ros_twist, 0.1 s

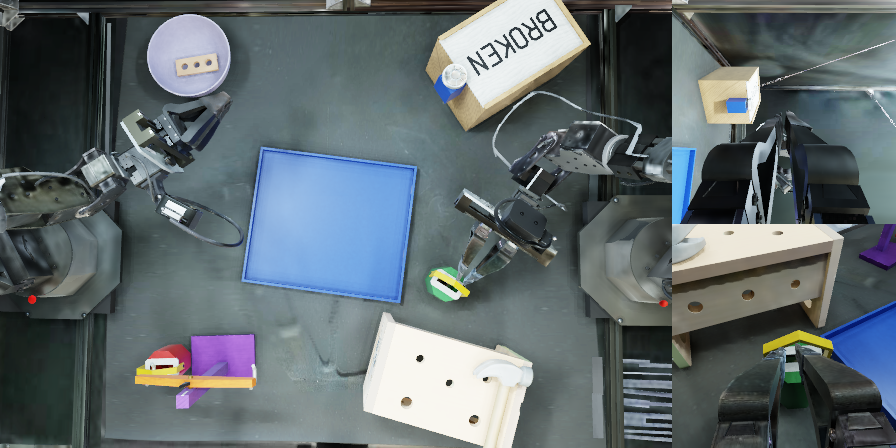R -25 -173 93, -80 53 -30, 55 83 0, 6. L 196 157 220, 52 -85 0, 1 0 100, 0. Camera 0 -8 853, 7 3 -100, 1 -100 -3

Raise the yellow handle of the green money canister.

right_twist: {linear: {x: -0.003, y: -0.002, z: 0.007}, angular: {x: 0.01, y: -0.04, z: 0.01}}
right_gripper: {position: 0.046}
left_twist: {linear: {x: 0.000, y: 0.000, z: 0.000}, angular: {x: 0.00, y: 0.00, z: 0.00}}
left_gripper: {position: 0.000}
